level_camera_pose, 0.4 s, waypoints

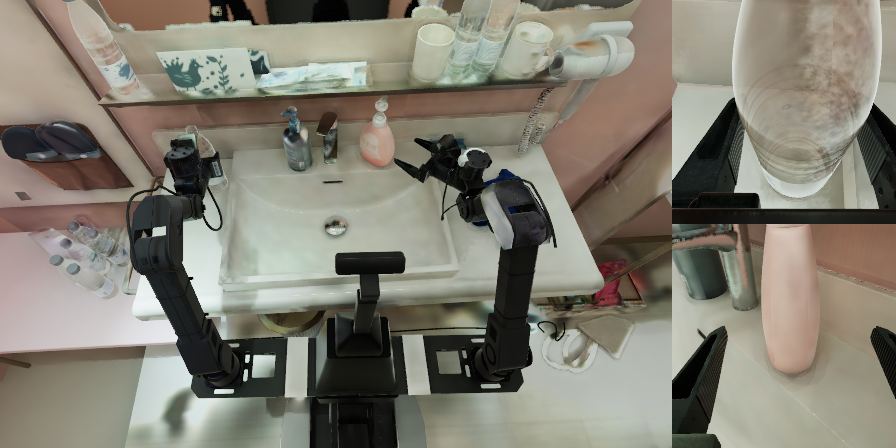R 185 723 652, -78 1 62, 62 0 78, 88. L -370 742 657, -13 37 92, 99 0 14, 61. Camera 879, -1 86 51, 100 1 0
R546681413422501562562500578088 L407686414487537592599500514061

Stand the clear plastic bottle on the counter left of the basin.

R546681413422500563563500578088 L407683415486534593599500515020
